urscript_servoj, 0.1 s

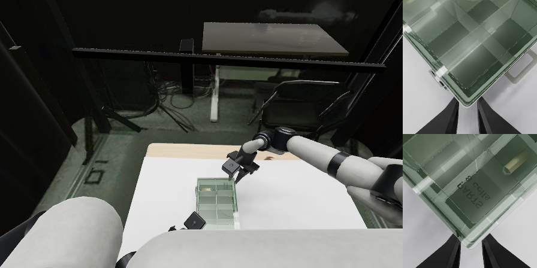R joints -26 29 -44 -77 -29 -23 -79, 436 -65 56, -33 31 -89, 70 72 0, 21. L joints 31 71 -38 -140 12 21 12, 246 69 43, 50 -48 -72, -70 -71 -1, 20. Torso joints 616. Base. Camera 63 58 685, 69 -1 -72, -1 -100 1
servoj([-0.4503, 0.5026, -0.7601, -1.3525, -0.5093, -0.4031, -1.3717]) # right
rq_move(196) # right
servoj([0.5491, 1.2402, -0.6581, -2.4444, 0.2149, 0.3598, 0.2117]) # left
rq_move(199) # left
set_torso([0.616])
set_base([0.000, 0.000, 0.0000])

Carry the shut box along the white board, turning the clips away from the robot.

servoj([-0.4466, 0.5023, -0.7636, -1.3526, -0.5031, -0.4100, -1.3684]) # right
rq_move(199) # right
servoj([0.5479, 1.2393, -0.6566, -2.4464, 0.2148, 0.3506, 0.2130]) # left
rq_move(197) # left
set_base([0.000, 0.000, -0.0004])
